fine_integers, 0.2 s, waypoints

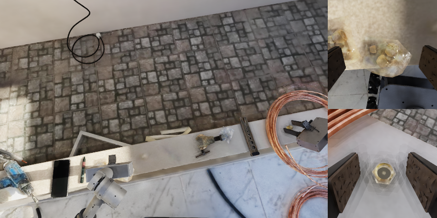R 618 -508 23, 47 41 -78, 67 -74 1, 49. L 415 273 88, 21 4 -98, 15 -99 -1, 78. Camera 340 64 972, 35 2 -93, 2 -100 -2
61768,-50801,2256,-25848,-9945,-9032,4871,41545,27302,8801,-30923,-2272,-3348,7800

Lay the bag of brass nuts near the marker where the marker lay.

61725,-50831,2816,-25847,-9950,-9033,4756,41140,27383,6346,-31073,-2285,-2404,7184
